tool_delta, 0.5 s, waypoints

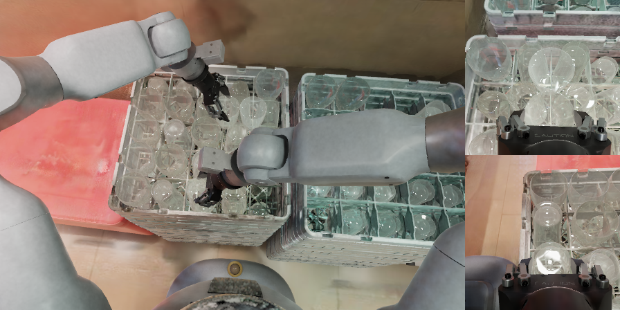R -90 751 199, -49 87 4, 9 1 100, 59. L -12 749 435, 41 91 -2, -5 0 -100, 75. Camera 1590, 0 93 36, 100 0 0

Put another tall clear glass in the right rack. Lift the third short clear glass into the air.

R565502358498501500459 L500500500500500500459
